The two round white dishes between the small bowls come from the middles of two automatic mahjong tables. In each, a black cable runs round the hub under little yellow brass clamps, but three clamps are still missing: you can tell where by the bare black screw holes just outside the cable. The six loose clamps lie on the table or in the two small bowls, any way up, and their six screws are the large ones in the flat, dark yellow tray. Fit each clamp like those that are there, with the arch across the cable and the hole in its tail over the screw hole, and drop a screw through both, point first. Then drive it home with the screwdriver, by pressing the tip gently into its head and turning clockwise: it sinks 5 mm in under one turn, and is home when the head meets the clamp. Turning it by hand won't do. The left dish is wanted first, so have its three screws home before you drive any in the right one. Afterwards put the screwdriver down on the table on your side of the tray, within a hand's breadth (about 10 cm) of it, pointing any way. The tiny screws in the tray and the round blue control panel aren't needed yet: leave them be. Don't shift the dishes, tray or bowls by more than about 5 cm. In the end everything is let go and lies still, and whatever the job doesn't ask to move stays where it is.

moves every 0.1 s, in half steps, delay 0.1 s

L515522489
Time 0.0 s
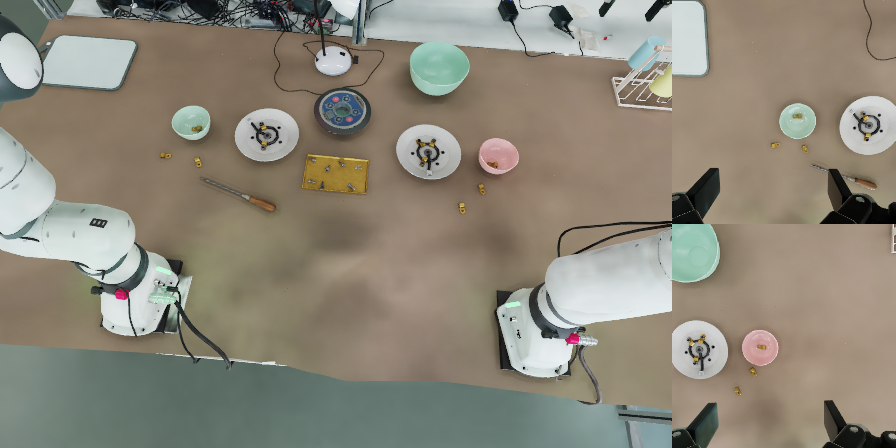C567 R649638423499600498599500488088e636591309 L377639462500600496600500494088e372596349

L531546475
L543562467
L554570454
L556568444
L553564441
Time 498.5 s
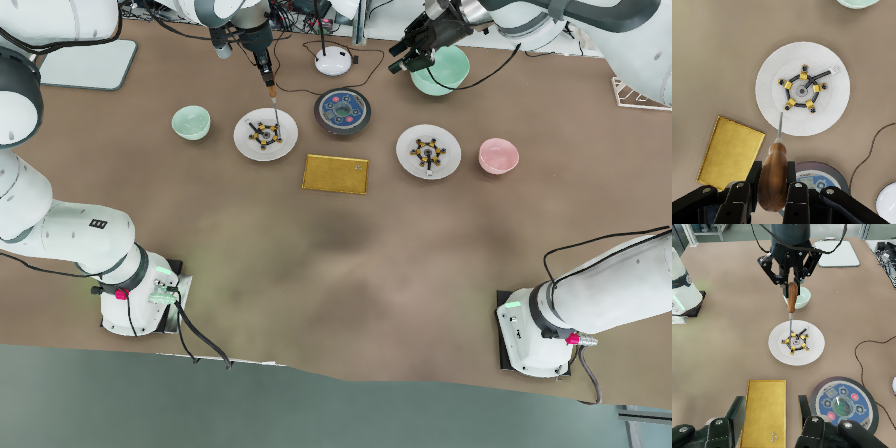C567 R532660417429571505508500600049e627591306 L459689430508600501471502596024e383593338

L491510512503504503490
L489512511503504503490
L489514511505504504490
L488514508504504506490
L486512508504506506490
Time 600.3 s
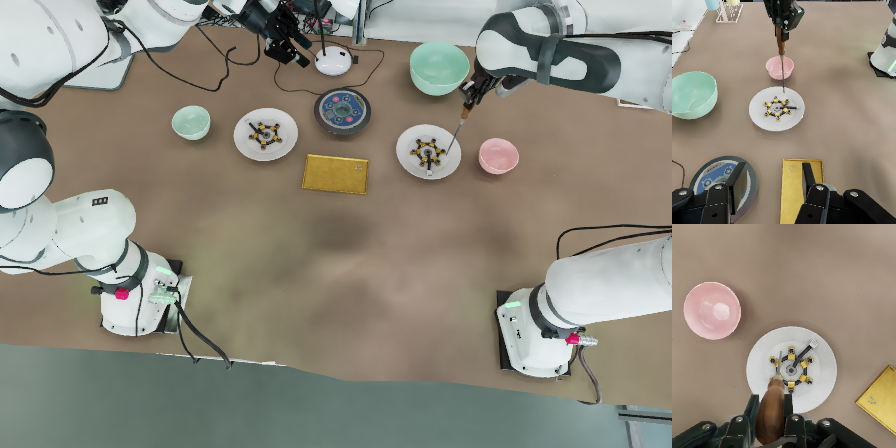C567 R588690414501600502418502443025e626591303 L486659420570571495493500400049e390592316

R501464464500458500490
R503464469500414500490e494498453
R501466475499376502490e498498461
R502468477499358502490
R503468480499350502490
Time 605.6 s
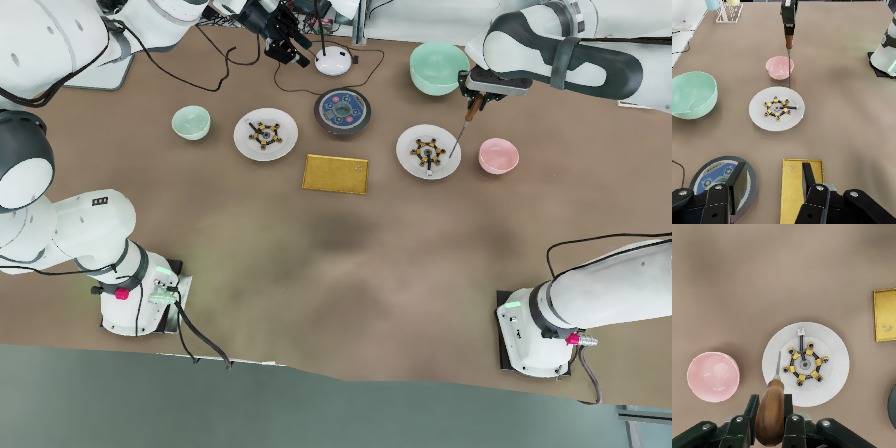C567 R588686408502600500402502518024e631590299 L486659420570571495493500400049e390592316

R466516528
R471516525
R477516521
R483512517503504503490
R484512513503504503490
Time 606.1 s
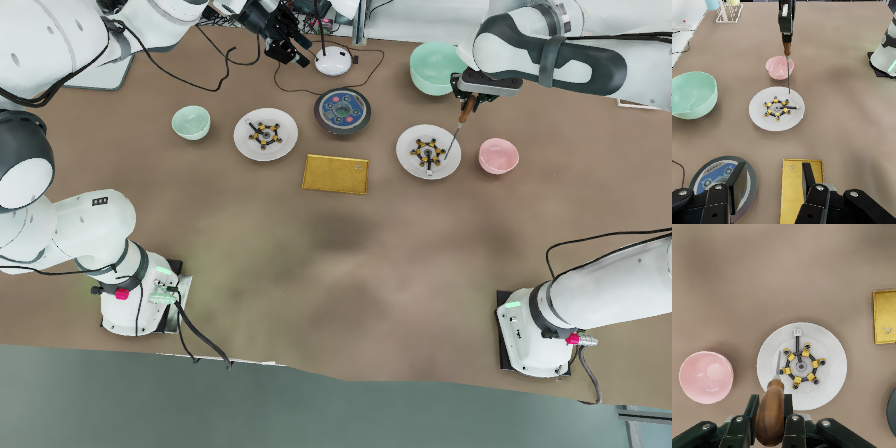C567 R585690410503600499401503517024e629591303 L486659420570571495493500400049e390592316

R485514511503504503490
R485516511503504503490
R485518511505504504490
R486518510505504504490
R486516508503504503490
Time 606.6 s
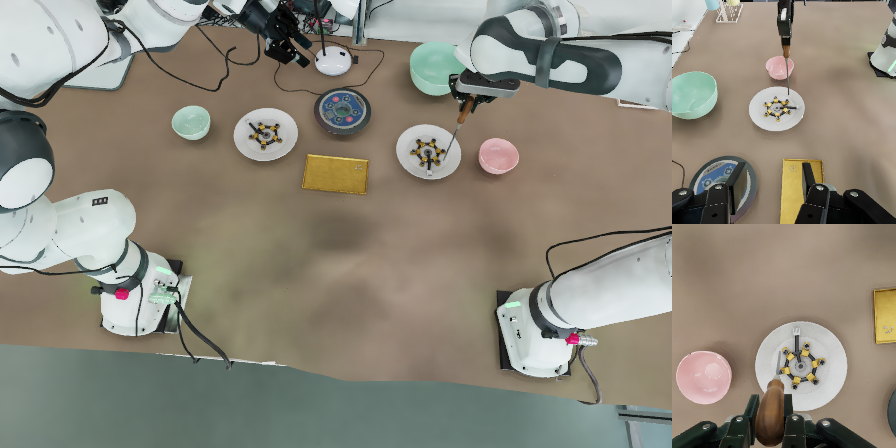C567 R585691411502600499401503517024e628591305 L486659420570571495493500400049e390592316

R488514504503504503490
R488510504503504503490
R488508504503504503490
R488506504505504504490
R488506504505504504490
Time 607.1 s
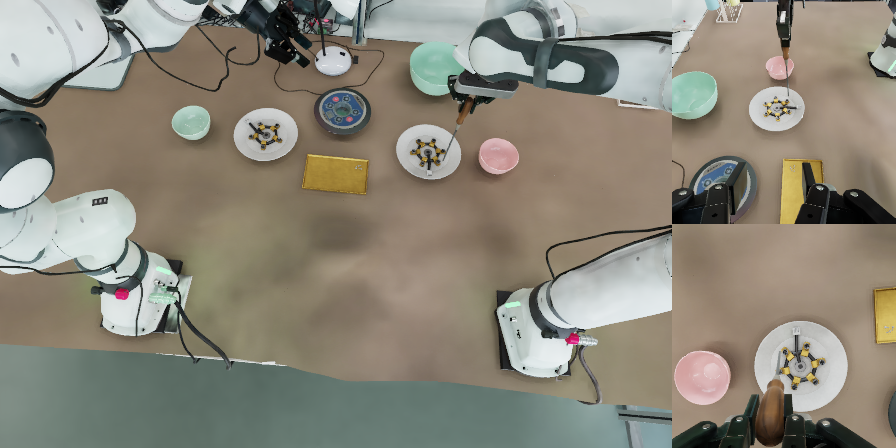C567 R584692411502600499401503517024e628591305 L486659420570571495493500400049e390592316

R491506501503504503490
R494506498
R496502499
hold
hold
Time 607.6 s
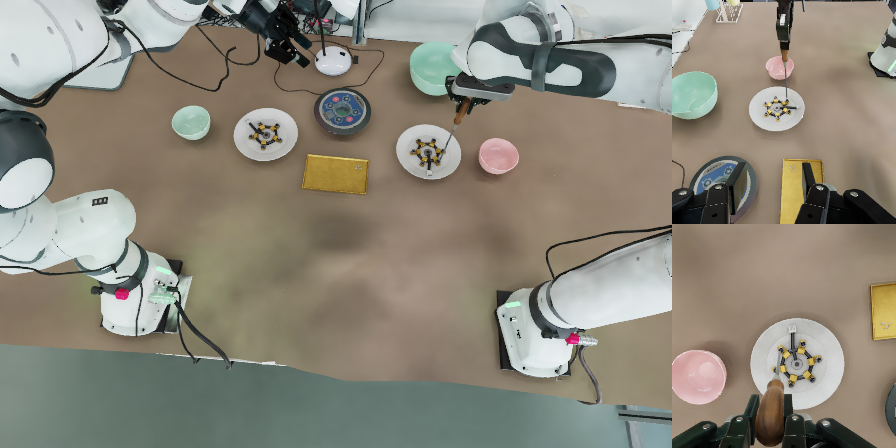C567 R583693412502600500402502518024e628591305 L486659420570571495493500400049e390592316

hold
R499502497
R499504497
R499504497
hold
hold
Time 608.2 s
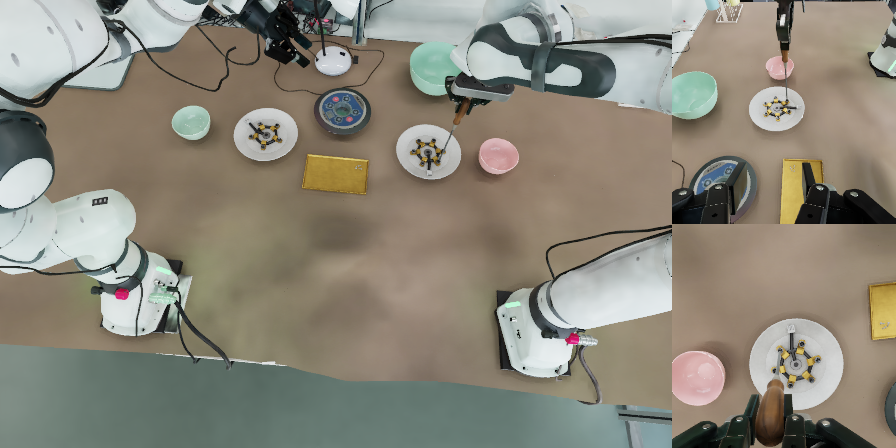C567 R583694412501600500402501519024e628591305 L486659420570571495493500400049e390592316

hold
hold
hold
hold
R502502501
R504504501
R504504501
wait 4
R499504502
R499506502
R499506502
R499504502
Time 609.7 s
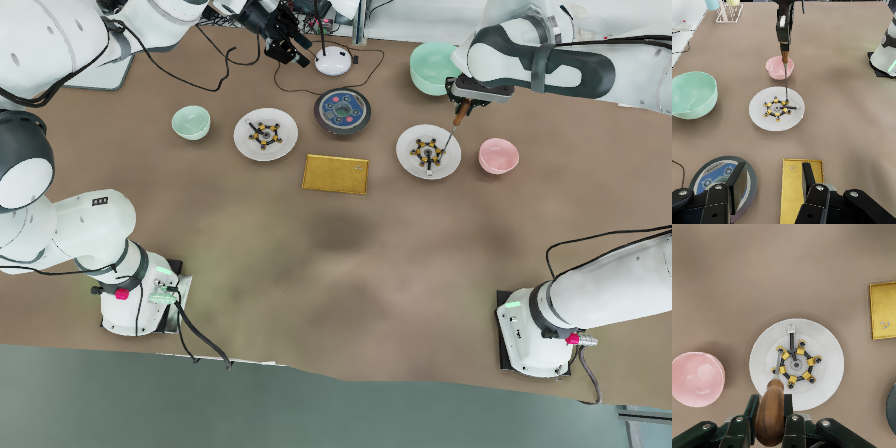C567 R583695411501600500402501519024e628591305 L486659420570571495493500400049e390592316

R499504502
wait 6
R500504500
R500508500
R500506500
R500506500
R502504501
R502504501
R502504501
R502504501
R502504501
R502504501
R502504501
R502504501
R502504501
R502504501
R502504501
R502506501
R502510501
R501508498
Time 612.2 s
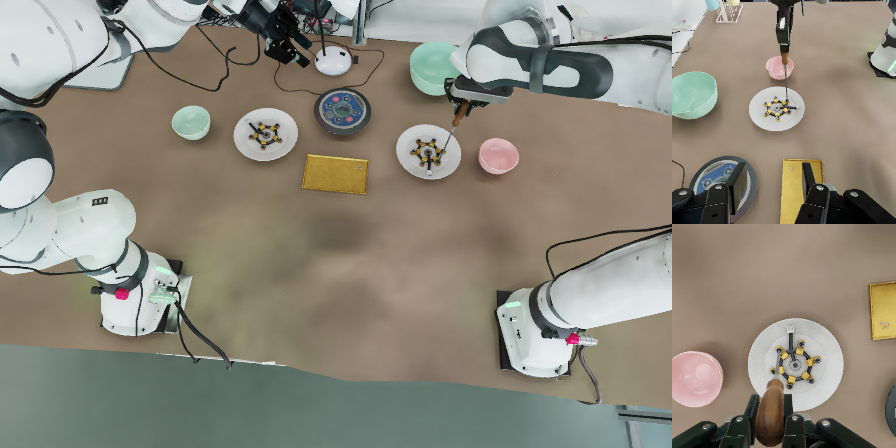C567 R583696412501600501402500519024e628591306 L486659420570571495493500400049e390592316

R501508498
R501508496
R501508496
R501508496
R501508496
R501508496
R501508496
R501508496
R501508496
R501508496
R501508496
R501508496
R501508496498544499490
R501508496498588499490
R500508496498624499490
R498508495498640499490
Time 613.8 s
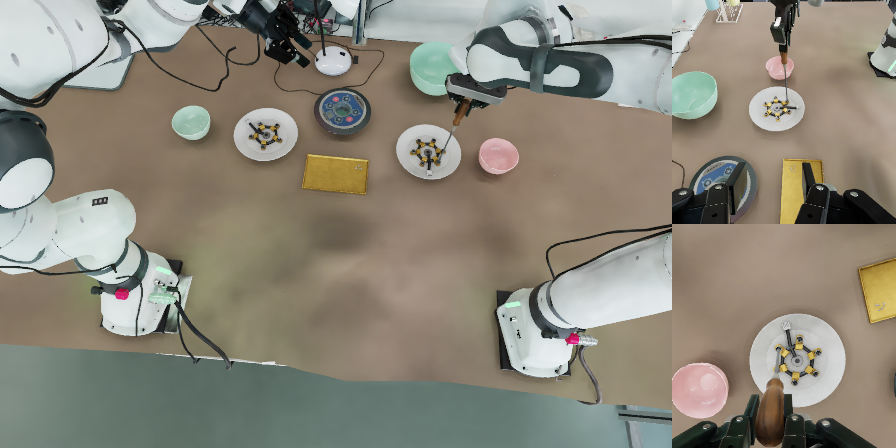C567 R584696412500600501409500542024e628591306 L486659420570571495493500400049e390592316

R496508494498646499490
R494508493497648501490
R494508493497648501490
R491508495497648501490
R491508495497650501490
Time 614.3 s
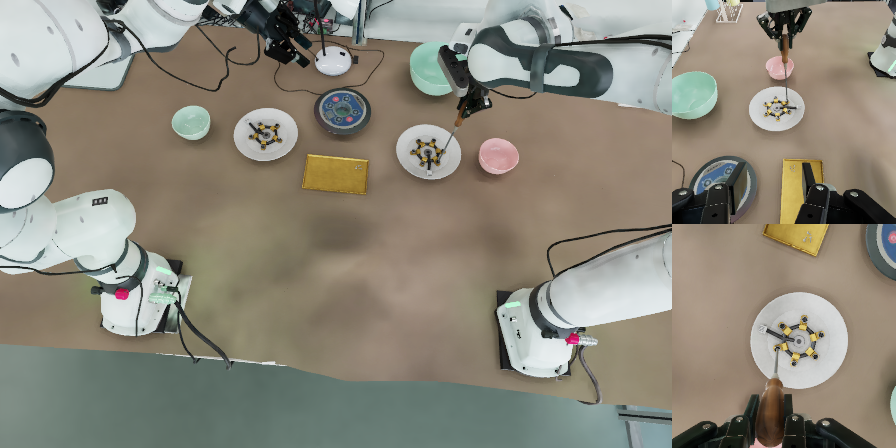C567 R584696412501600501480499598024e627591306 L486659420570571495493500400049e390592316

R491508496497650501490
R490508498497650501490
R492508499497650501490
R492510499497650501490
R494510500497650501490
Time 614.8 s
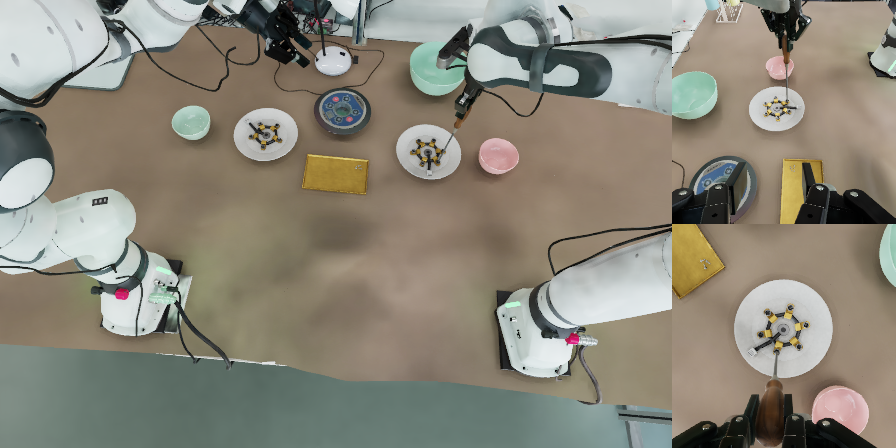C567 R584696412500600500569499573024e627591306 L486659420570571495493500400049e390592316

R494510500497650501490
R494510500499650502490
R494510500499648502490
R493510497497648501490
R494510493497650501490
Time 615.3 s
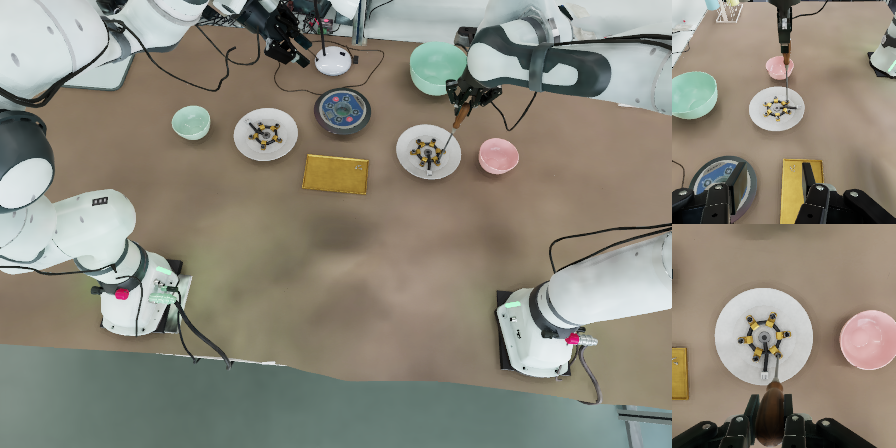C567 R584696413500600501599500485024e627591306 L486659420570571495493500400049e390592316

R495510492497650501490
R493510491497650501490
R491510490497650501490
R488510491497650501490
R488510491499650502490
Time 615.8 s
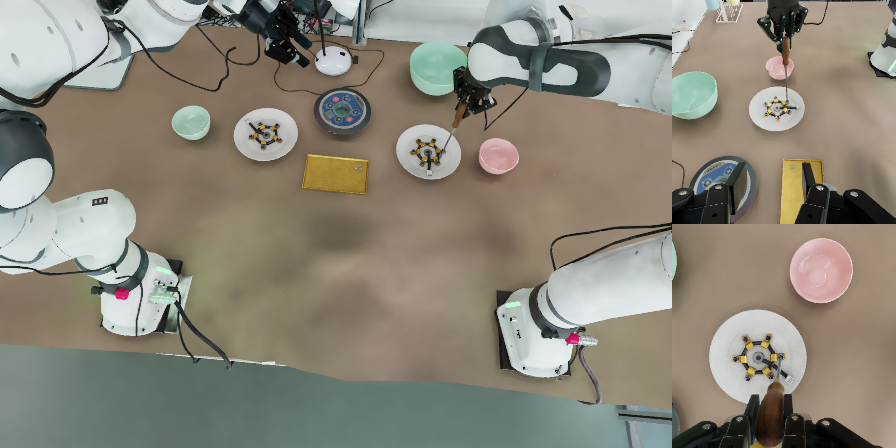C567 R584697413501600501544500410024e627591306 L486659420570571495493500400049e390592316

R488510491499650502490
R490510492499650502490
R493510495499650502490
R495510496499650502490
R495510496499604502490
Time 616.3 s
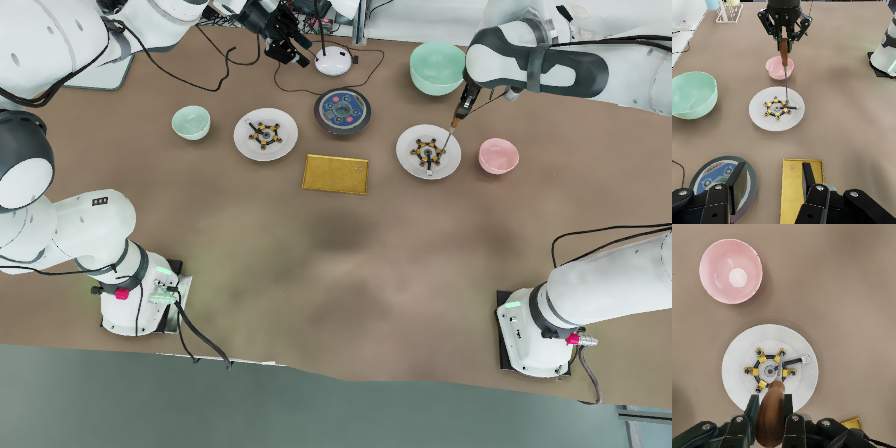C567 R584697412501600500451500413025e626591306 L486659420570571495493500400049e390592316

R495508496499560502490
R498508495499530502490
R498508495500516500490
R497508492500512500490
R497508492500510500490
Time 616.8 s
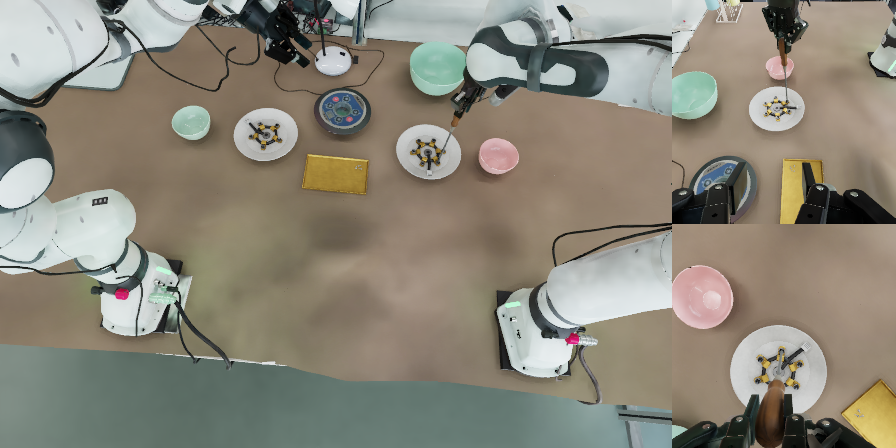C567 R584697413500600500426500433024e626591306 L486659420570571495493500400049e390592316

R497508492498508499490
R497508492498508499490
R497508492498508499490
R497508492498508499490
R497508492498508499490
R497508492498506499490
R497508492498506499490
R497496492498506499490
R497484492498506499490
R497460492498506499490
R497436492498506499490
R473434509500506500490
R448434525501506498490
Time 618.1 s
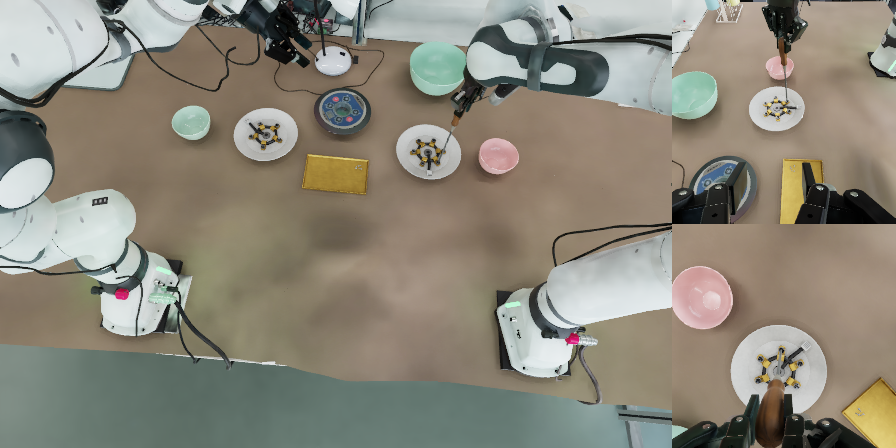C567 R583696413500600500426500433024e626591306 L486659420570571495493500400049e390592316

R443444525501506498490
R434456533501506498490
R436466538497502501490
R456470530
R475472520
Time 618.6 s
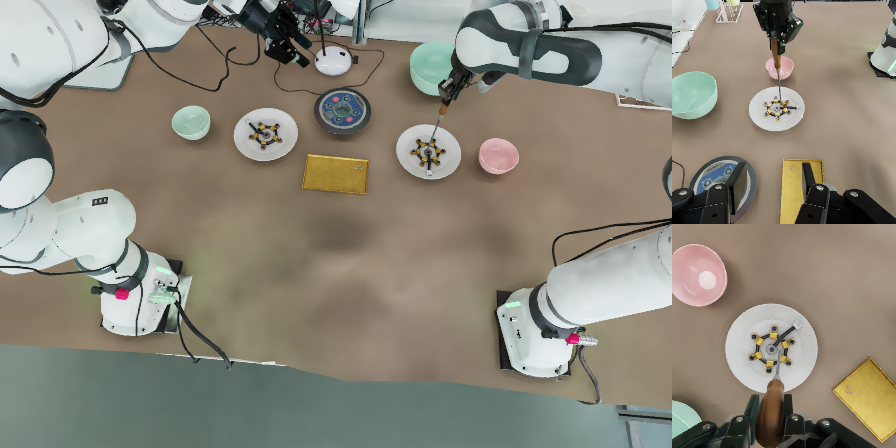C567 R574691418497600502426499432024e625592310 L486659420570571495493500400049e390592316

R490472509497506497490
R497468501500506496490
R499470497500506496490
R501478496501504496490
R506490496
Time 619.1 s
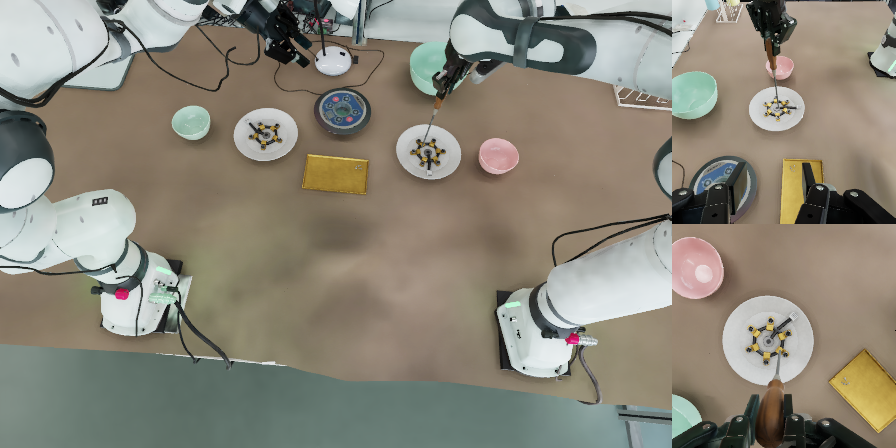C567 R571688421497600500425498433024e624593314 L486659420570571495493500400049e390592316

R508498497
R508500495
R507500494
R505500493
R503500493
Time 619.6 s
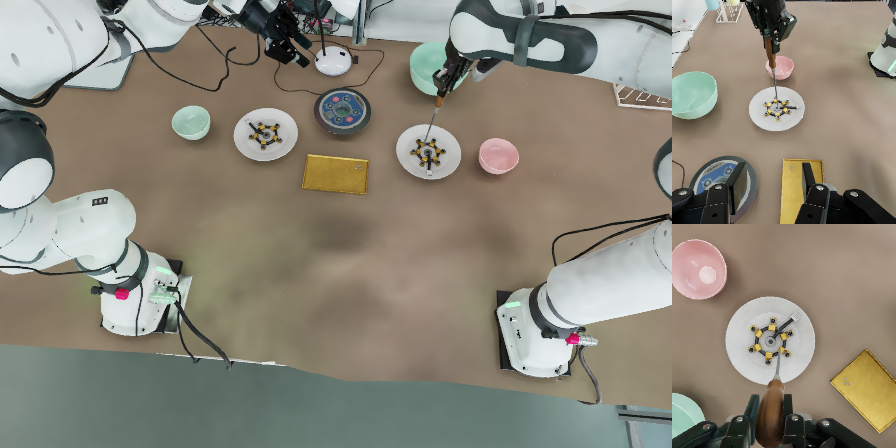C567 R571687421498600501426499433024e624593314 L486659420570571495493500400049e390592316

R503500493
R503502493
R502502494
hold
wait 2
R499500504
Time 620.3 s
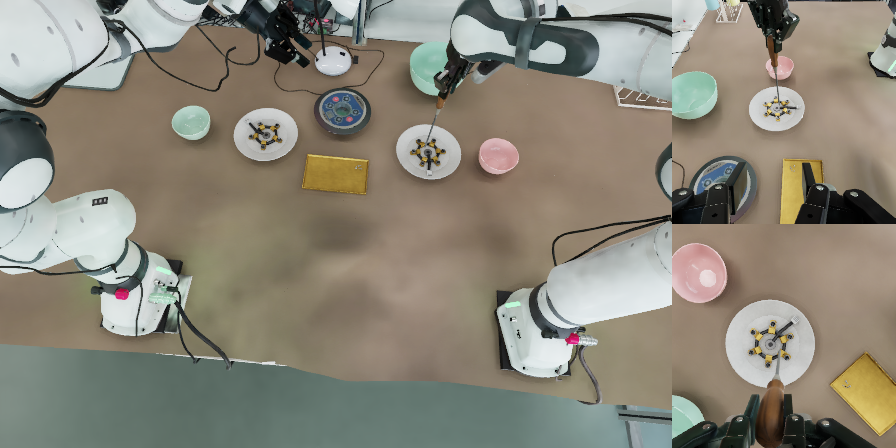C567 R572687419499600501426499433024e624593313 L486659420570571495493500400049e390592316

R498500506
R498500506
R498500506
R498500506
R499502504
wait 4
R485500511501490498490
R471498519501478498490
R463498524501470498490
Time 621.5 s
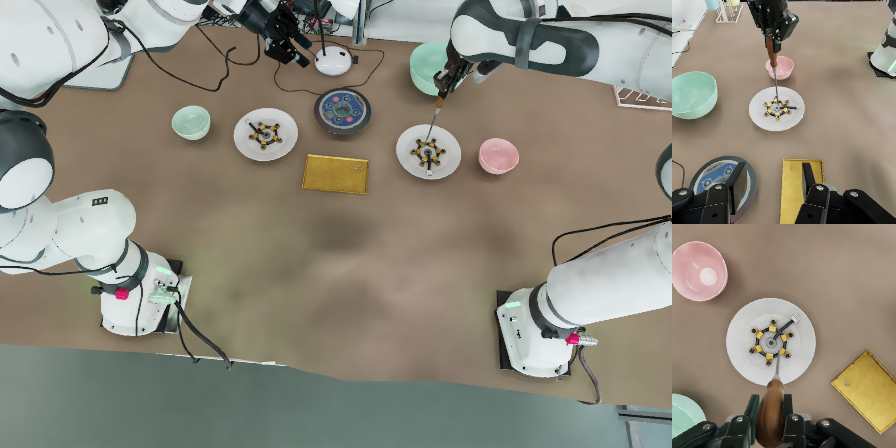C567 R571687420498600502426500433024e624593313 L486659420570571495493500400049e390592316

R465498525501472498490
R465500530499468497490
R467502530499464497490
R469502531499462497490
R468500528499460497490
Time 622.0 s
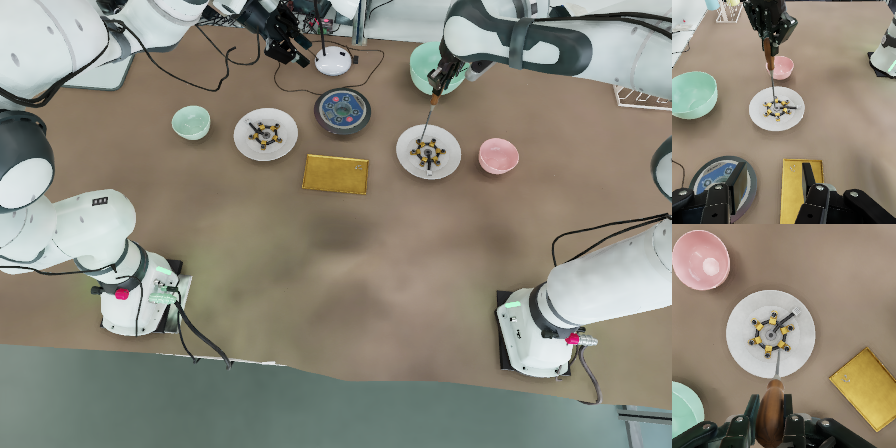C567 R567687422499600503428502430024e623593315 L486659420570571495493500400049e390592316

R468500526499456497490
R469500525496454499490
R472500523496452499490
R480500520497410497490
R485500516497368497490
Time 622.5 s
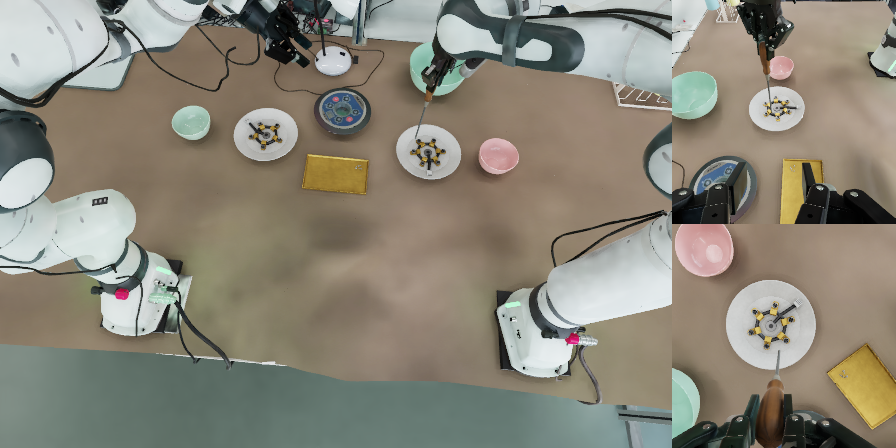C567 R564687425499600504434502425024e622594318 L486659420570571495493500400049e390592316

R489500513497342497490
R491500512497368497490
R492500510494362498490
R490500509494348498490
R488500508494334498490
